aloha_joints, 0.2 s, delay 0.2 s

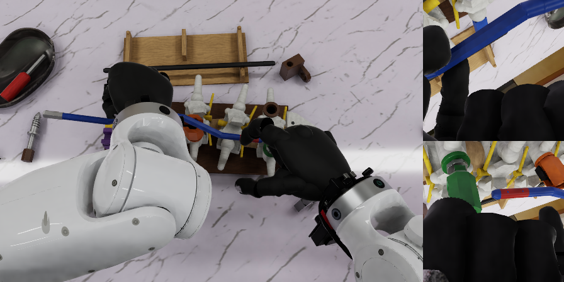R joints -71 -27 19 -127 -8 29 -24, 323 -48 155, 3 85 -53, -98 12 14, 50, tips -30 -107 212, -18 -171 208, -24 -125 103, -9 -127 94, 10 -120 89. L joints 57 -57 -19 -117 109 45 -85, 406 108 145, 6 2 -100, 96 29 7, 7, tips 5 153 189, 5 157 181, -15 136 94, 0 135 82, 16 127 79. Camera 151 -2 700, 35 2 -93, 0 -100 -2
[0.992, -0.997, -0.333, -2.043, 1.897, 0.780, -1.491, 0.08, 0.005, 0.153, 0.189, 0.005, 0.157, 0.181, -0.015, 0.136, 0.094, 0.000, 0.135, 0.082, 0.016, 0.127, 0.079, -1.246, -0.472, 0.324, -2.217, -0.139, 0.501, -0.416, 0.53, -0.030, -0.107, 0.212, -0.018, -0.171, 0.208, -0.024, -0.125, 0.103, -0.009, -0.127, 0.094, 0.010, -0.120, 0.089]

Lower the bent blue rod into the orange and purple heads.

[1.044, -1.012, -0.375, -2.035, 1.911, 0.748, -1.466, 0.00, 0.004, 0.153, 0.189, 0.005, 0.157, 0.181, -0.015, 0.136, 0.094, 0.000, 0.136, 0.082, 0.016, 0.127, 0.079, -1.246, -0.472, 0.324, -2.217, -0.139, 0.501, -0.416, 0.56, -0.030, -0.107, 0.212, -0.018, -0.171, 0.208, -0.024, -0.125, 0.103, -0.009, -0.127, 0.094, 0.010, -0.120, 0.089]
